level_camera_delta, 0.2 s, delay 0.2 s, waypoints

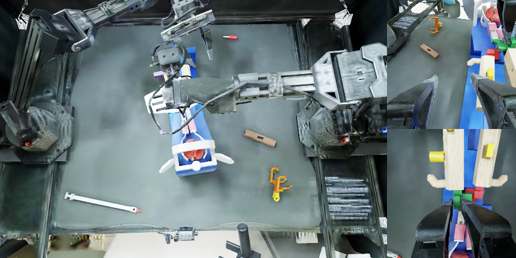R -42 637 239, -10 95 29, 96 2 27, 8. L 26 628 362, 41 36 -84, -91 8 -40, 44. Camera 812, 1 97 25, 100 -1 0

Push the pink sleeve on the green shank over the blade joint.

R501499502499500501492 L500501500501500499501
